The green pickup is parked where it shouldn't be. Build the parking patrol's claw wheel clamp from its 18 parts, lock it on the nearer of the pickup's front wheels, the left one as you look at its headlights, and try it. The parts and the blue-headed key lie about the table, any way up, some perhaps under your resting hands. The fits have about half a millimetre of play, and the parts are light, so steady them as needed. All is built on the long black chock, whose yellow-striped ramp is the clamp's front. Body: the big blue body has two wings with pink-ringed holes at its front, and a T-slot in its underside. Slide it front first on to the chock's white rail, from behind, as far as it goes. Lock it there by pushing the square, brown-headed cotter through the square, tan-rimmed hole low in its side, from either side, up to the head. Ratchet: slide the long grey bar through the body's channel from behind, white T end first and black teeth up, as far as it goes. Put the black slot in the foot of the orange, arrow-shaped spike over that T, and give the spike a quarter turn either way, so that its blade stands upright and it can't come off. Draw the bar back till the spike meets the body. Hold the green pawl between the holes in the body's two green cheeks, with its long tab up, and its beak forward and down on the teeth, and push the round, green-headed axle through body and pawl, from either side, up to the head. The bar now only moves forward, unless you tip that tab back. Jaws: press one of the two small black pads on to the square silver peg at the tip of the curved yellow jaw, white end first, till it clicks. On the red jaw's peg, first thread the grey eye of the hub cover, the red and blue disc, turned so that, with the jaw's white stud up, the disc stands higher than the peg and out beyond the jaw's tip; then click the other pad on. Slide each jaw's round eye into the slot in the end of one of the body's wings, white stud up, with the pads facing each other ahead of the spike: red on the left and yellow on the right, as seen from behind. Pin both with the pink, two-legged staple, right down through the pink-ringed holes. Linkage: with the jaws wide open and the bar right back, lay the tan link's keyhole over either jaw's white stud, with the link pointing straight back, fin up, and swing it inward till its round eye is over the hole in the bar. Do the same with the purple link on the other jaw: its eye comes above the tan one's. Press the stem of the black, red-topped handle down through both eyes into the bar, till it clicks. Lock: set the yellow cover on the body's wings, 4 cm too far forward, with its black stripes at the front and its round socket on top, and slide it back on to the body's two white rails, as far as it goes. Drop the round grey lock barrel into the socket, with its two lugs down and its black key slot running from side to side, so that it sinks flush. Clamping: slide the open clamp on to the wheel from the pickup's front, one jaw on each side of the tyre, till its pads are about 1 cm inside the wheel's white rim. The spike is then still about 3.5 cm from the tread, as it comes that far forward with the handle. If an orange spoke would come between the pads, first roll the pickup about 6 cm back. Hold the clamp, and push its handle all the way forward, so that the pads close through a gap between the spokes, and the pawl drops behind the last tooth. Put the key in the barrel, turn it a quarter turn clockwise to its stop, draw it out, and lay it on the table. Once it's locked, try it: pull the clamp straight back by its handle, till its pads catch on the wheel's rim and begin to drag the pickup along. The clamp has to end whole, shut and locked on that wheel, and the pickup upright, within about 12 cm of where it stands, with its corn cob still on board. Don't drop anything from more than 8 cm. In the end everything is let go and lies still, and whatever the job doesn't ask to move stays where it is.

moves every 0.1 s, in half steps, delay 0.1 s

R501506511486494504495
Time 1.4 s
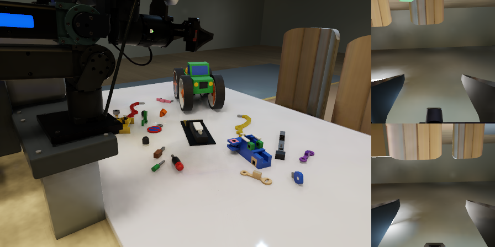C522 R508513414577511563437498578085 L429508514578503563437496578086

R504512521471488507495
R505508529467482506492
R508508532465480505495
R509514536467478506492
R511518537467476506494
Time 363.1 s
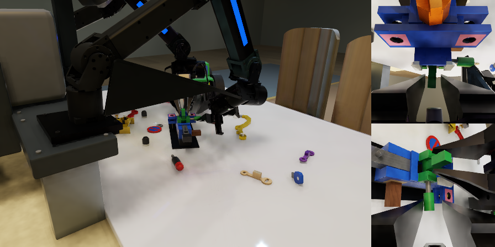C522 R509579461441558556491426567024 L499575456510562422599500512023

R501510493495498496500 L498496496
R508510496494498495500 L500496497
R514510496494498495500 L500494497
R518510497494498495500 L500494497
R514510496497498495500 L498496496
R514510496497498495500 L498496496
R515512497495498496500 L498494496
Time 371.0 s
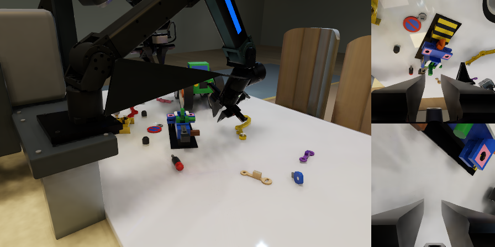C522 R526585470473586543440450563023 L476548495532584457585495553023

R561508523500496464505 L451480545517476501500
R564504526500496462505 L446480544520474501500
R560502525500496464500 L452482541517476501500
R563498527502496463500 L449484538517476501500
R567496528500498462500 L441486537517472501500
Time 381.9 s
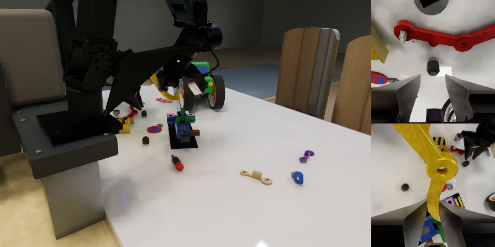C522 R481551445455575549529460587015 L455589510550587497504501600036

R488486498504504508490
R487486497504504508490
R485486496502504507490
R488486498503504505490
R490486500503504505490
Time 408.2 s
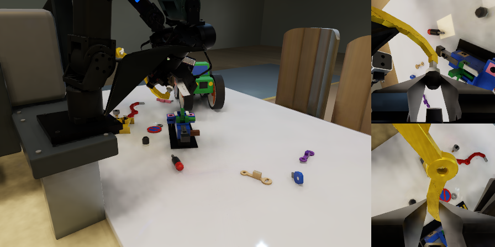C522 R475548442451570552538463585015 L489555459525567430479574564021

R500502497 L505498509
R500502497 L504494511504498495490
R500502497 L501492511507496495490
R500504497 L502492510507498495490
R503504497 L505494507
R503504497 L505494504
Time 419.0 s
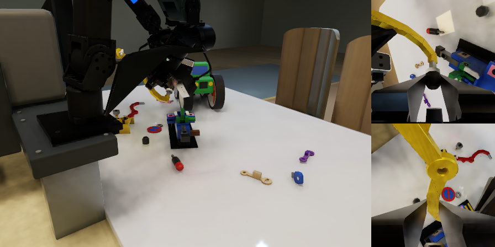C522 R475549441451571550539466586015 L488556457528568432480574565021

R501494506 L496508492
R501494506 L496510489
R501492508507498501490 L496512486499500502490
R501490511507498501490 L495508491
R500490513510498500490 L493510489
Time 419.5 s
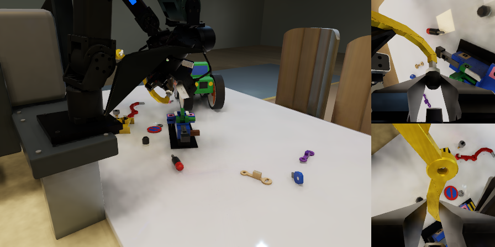C522 R475550440451573548540469586015 L488558456529567432480574565021

R501488514511498499490 L493512487
R500488516511498499490 L493510487
R502486517513498500490 L491512485
R501484518513498500490 L491512482496502502490
R502482520513496500490 L491512485
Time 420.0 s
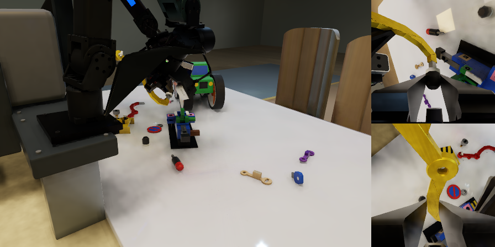C522 R475551439452574547540471587015 L488559455530567432481574565021

R501482521516496500490 L492508488
R501480524517496501490 L490508490
R501480524518496499490 L492506491
R501480524518496499490 L492506491
R501480524518496499490 L492506491
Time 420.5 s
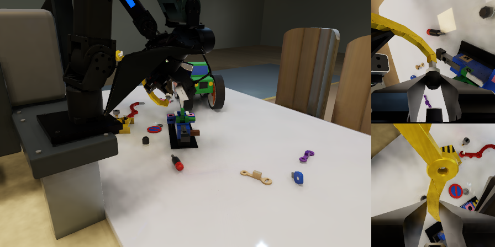C522 R475551438451574546540472587015 L488559454530567432481574564021

R501480524518496499490 L492506491
R503480525518496499490 L492506491
R501480524517496501490 L492504491
R501480521517496501490 L492506491
R502480523517498501490 L492506491
R500480523516498500490 L491506492
R500480523514498501490 L491506492
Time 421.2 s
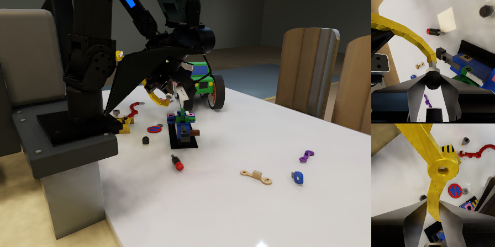C522 R475551438452574547540471587015 L488559454531567432482574564021

R500480523514498501490 L491506492
R500480523514496501490 L491506492
R500480523514496501490 L494504495496502505490
R500480523514496501490 L497504497493502505490
R500480523514496501490 L498502499492502504490
R498482522516496503490 L500502500490502502490
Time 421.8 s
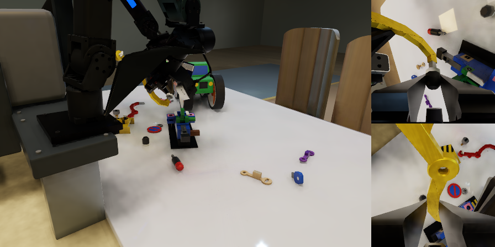C522 R475551439452574547540471587015 L489559454530565430481576563021

R496484517513496503490 L497504497493502502490
R495484516513498503490 L495506496
R493484515512498504490 L495506493
R493484515512498504490 L494506495
R491484514512498504490 L492506494
R493484512512498504490 L492506494
R493484512512498504490 L493506492
R493486512511498506490 L493506492
R493486512511498506490 L492506494
R493484512511498506490 L492506494
R494484513512498504490 L492506494
R493486512512498504490 L492506494
R493486512511498506490 L492506494
R494484513511498506490 L492510488
R494484513512498504490 L490514484500502503490
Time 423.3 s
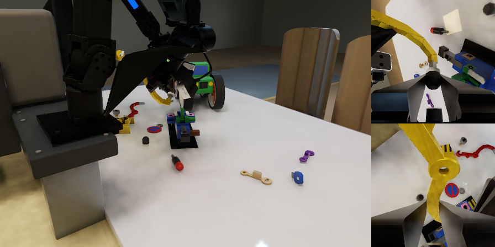C522 R476551439453574548539469587015 L490559455530563428482578560021

R494486513512498504490 L489516481503502503490
R495484516512498504490 L489518478505504504490
R495484516512498504490 L488516480503502505490
R496486515512498504490 L486518479503502505490
R496484517513498503490 L486520479503502505490
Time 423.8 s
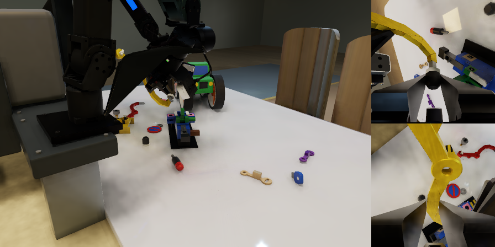C522 R475551439452574547539470587016 L490560454531563429483577561021

R498484519513498503490 L488518480502504507490
R498484519513498503490 L485514483501504506490
R498484519513498503490 L486514486501502506490
R498484519514498501490 L486514486501502506490
R498484519514498501490 L486512486499502507490
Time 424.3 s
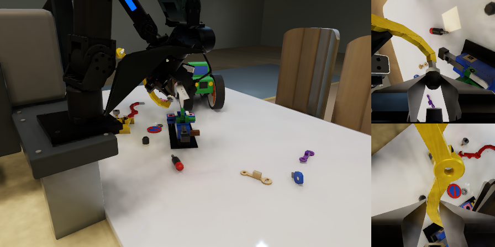C522 R475551439452574547539471587016 L490561453532563429484577562021

R498484519514498501490 L486512486499504507490
R499484520514498501490 L486512486499504507490
R499484520514498501490 L486512486499504507490
R498484519513498503490 L486512486499502507490
R498484519513498503490 L486512486499502507490
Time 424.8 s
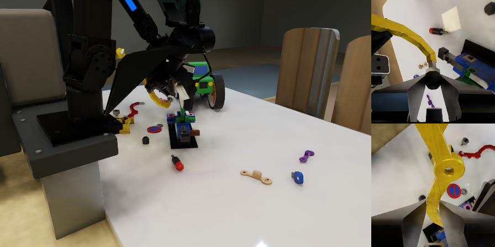C522 R475551439452574547539470587016 L490561453532564430483577562021

R499484517513498503490 L486512486501502506490
R499484517513498503490 L486512486501504506490
R498484519513498503490 L486512486499504507490
R498484519513498503490 L486512486499504507490
R499484517513498503490 L486512486499504507490
R499484517513498503490 L484512485499504507490
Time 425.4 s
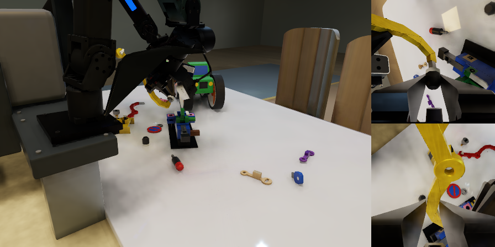C522 R475551439452574547539470587016 L490561453532564430483577562021

R498484519513498503490 L485508490499502507490
R498484519513498503490 L485504496499502507490
R499484517513498503490 L487502500498502509490
R499484517513498503490 L487500503497502507490
R499486514510498503490 L488502498498502506490
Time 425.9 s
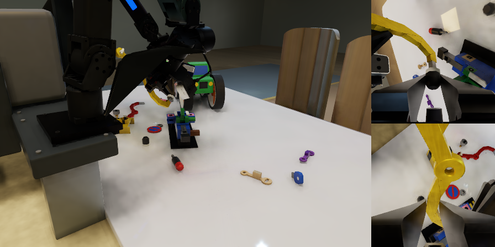C522 R475550439452573548539469587016 L490560454531564430483577562021

R500488510509498502490 L488506496498502506490
R500490510507500501490 L489506494
R500490510507500501490 L488508493
R500490510507500501490 L488508493
R499490507506500502490 L489508491
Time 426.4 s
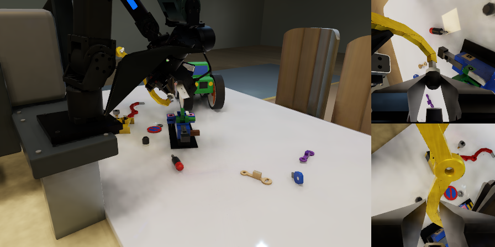C522 R475550440452573549539468586016 L490559454531563429482577561021

R499492507506500502490 L489508491
R499492507506500502490 L489508491
R499490507506500502490 L489508491
R499490507506500502490 L489508491
R499492507506500502490 L489508491
R499492507506500502490 L489508491
R499490507506500502490 L489508491
R499490507506500502490 L487512487
R499492507506500502490 L487516484501504506490
R499492507506500502490 L487518482502504504490
R501490508507500501490 L485522480502506504490
R500490510507498501490 L485524477503506505490
R501490511509498502490 L484526479503506505490
R501490511509498502490 L484524482503504505490
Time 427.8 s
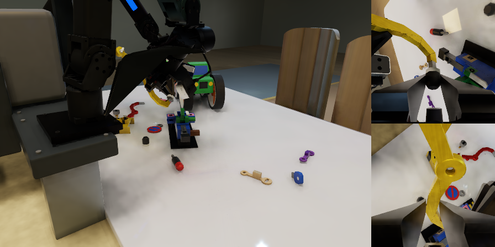C522 R475550439451573548539469587017 L489560453530563429484577561021

R501488514510498500490 L484520485503504505490
R503486515511498499490 L484518487505504507490
R503486515511498499490 L484518487505504507490
R503486515511498499490 L484518487504504508490
R503486515511498499490 L484518487502502507490
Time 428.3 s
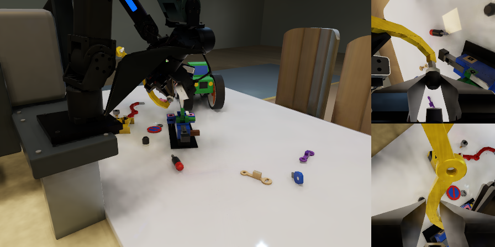C522 R474550439451573547539470587017 L489561452530563429485577562021

R503486515511498499490 L484518487502502507490
R503486515511498499490 L484518487502502507490
R503486515511498499490 L484518487504502508490
R503486515511498499490 L484516487504504508490
R503486515511498499490 L483518489504504508490
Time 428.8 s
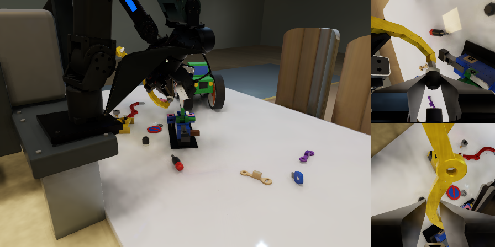C522 R474550439451573547539470587017 L489561452531563429485577562021

R503486515511498499490 L483518489502502507490
R503486515511498499490 L483518489502502507490
R501488514510498500490 L485516490502502507490
R503488515510498500490 L487514494501502508490
R501486514510498500490 L488510498500504510490
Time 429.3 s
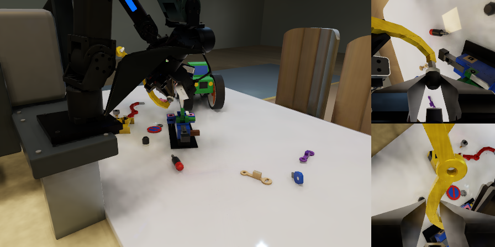C522 R475550439451573547539470587017 L489561452531563429485577562021

R501486514510498500490 L489508501498504509490
R500488513510498500490 L489506504498502509490
R498490512509498502490 L487508500499502507490
R498490509507500501490 L487510497499502507490
R499492507506500502490 L487512494499502507490
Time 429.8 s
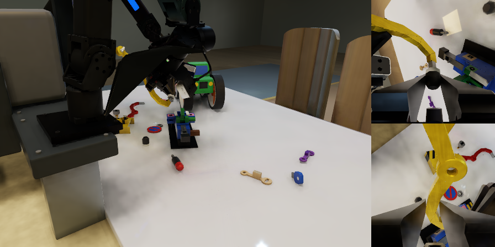C522 R475550440452572549539468586017 L490560454529563428485577562021

R499492507506500502490 L487512494499500507490
R498492506506500502490 L487514494502500507490
R498494506 L487514494502500507490
R498494506 L487514494502502507490
R499494507 L487514494502502507490
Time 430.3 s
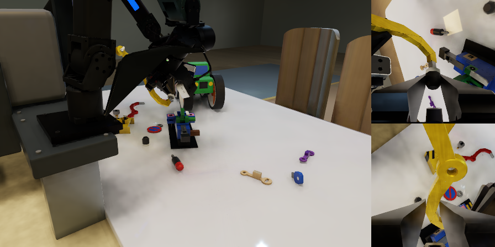C522 R475550440452572549539467586017 L490560454529563428485578561021

R498492506 L487514494502502507490
R498492506 L487514494501502508490
R498494506 L487514494501502508490
R498494506 L487514494501500506490
R498494506 L487514494501500506490
R499494507 L487514494502500507490
R499492507 L487514494501502508490
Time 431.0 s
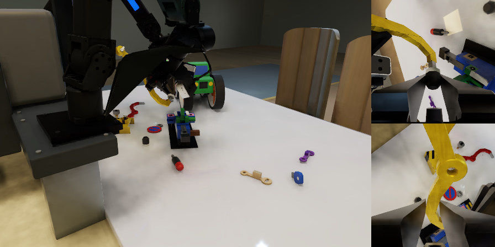C522 R475550440452572549539467586017 L490560454529562428485578561021

R499492507 L487514494501502508490
R498494506 L487514494502500507490
R499494507 L487514494502500507490
R499494507 L487514494502500507490
R499494507 L487514494502502507490
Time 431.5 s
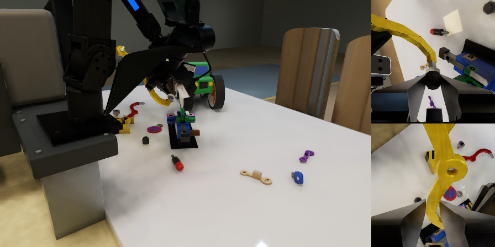C522 R475550440452572549539467586017 L490560454529562428485578561021

R499492507 L487514494502502507490
R499492507 L492508501501502506490
R499494504 L495502506
R499494504 L498498509500500503490
R497496500 L500496510
R497498497 L503494513
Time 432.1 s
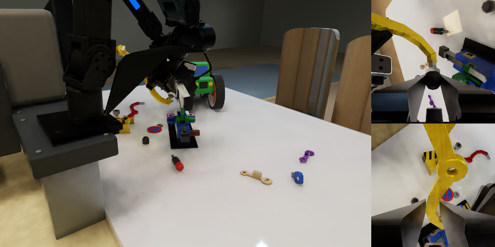C522 R475549441452571551539464585017 L490559455529563428485578561021

R497500495 L504490514500500500490
R496502492495500503490 L504494508
R494504488492500504490
R493506487492500504490
R493508487492500504490
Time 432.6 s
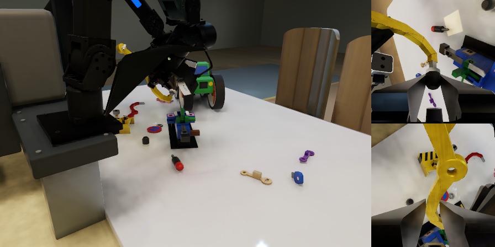C522 R476548443452570554538461584017 L491557457529562427484578560021

R493508487492500504490
R493508487492500504490
R493508487492500504490
R493508487492500504490
R493508487492502504490
R494508488492502504490
R496508489492502504490
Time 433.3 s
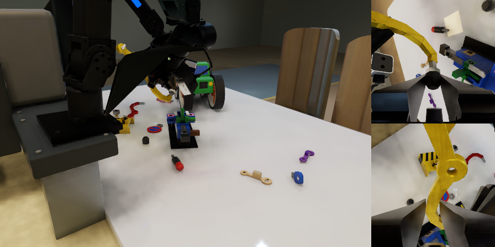C522 R476548443452570553538462584017 L491557457528562427484578560021

R494508488492502504490 L502504501
R496508489492502504490 L500502503
R496506489493502502490 L502502504
R495506491493502502490 L502502504
R495508491493502502490
R496508489493502502490
R496506489493502502490
R495506491493502502490
R495508491493502502490
R496508489493502502490
R496508489493502502490
R496508489492502504490
R495506491492502504490
R493506489493502502490
R494508488493502502490
R494508488493502502490
R494506488492502504490
R494506488492502504490
R494506488492502504490
R494506488492502504490
R494506488492502504490
R493506489493502502490
R495506491493502502490
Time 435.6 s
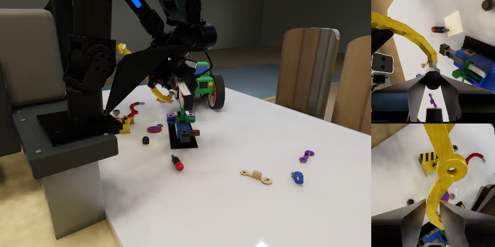C522 R476548443451569553538462584017 L491557457528562427485578560021

R496506492493502502490
R495506491493500502490
R496506492494500501490
R496506492
R496508492
R496508492
R496506492494500501490
R495506491494500501490
R496508492494500501490
R496508492
R496506492494500501490
R496506492494500501490
R496508492494500501490
R496508492
R496506492
R496506492494500501490
R496508492
R496506492
R496506492
R496508492
R496508492
R496506492
R496506492494500501490
R496508492494500501490
R496508492
R496506492
R496506492494500501490
R496508492
R496508492
R496508492
R496508492494502501490
R496508492494500501490
R496508492494500501490
R495508491494502501490
R495508491494502501490
R496508492493500502490
R496506492493500502490
R496506492494500501490
